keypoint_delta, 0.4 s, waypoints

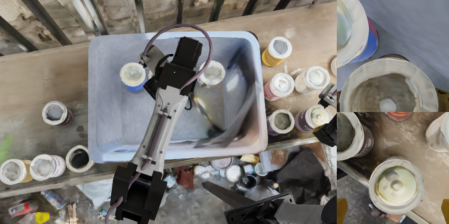R 438 758 128, -21 96 19, 68 0 73, 94. L -17 794 250, -26 91 33, 74 -4 67, 68. Camera 885, 0 98 19, 100 0 0

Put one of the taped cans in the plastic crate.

R499508498501501500501501500 L497507502496501494505500502
